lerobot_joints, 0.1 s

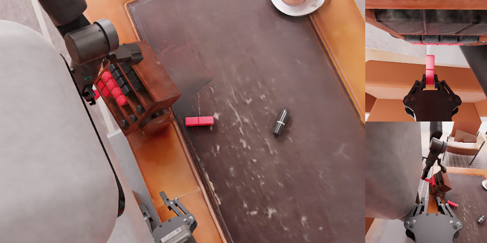R joints -3 83 -53 -134 26 -9 29, 105 -41 371, -10 90 -42, 99 11 0, 31. L joints -38 70 107 -119 -129 18 53, 29 260 143, -35 -2 -94, 11 -99 -2, 19. Camera 141 -73 1124, 9 19 -98, 91 -42 0
{"right_j1.pos": -2.7, "right_j2.pos": 83.0, "right_j3.pos": -53.1, "right_j4.pos": -134.3, "right_j5.pos": 25.5, "right_j6.pos": -8.8, "right_j7.pos": 28.9, "right_grip.pos": 42, "left_j1.pos": -37.7, "left_j2.pos": 70.1, "left_j3.pos": 107.4, "left_j4.pos": -118.9, "left_j5.pos": -129.2, "left_j6.pos": 17.9, "left_j7.pos": 52.6, "left_grip.pos": 26}

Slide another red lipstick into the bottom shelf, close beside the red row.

{"right_j1.pos": -2.7, "right_j2.pos": 83.0, "right_j3.pos": -53.1, "right_j4.pos": -134.3, "right_j5.pos": 25.5, "right_j6.pos": -8.8, "right_j7.pos": 28.9, "right_grip.pos": 43, "left_j1.pos": -34.9, "left_j2.pos": 66.6, "left_j3.pos": 104.2, "left_j4.pos": -118.9, "left_j5.pos": -131.4, "left_j6.pos": 16.3, "left_j7.pos": 55.4, "left_grip.pos": 0}
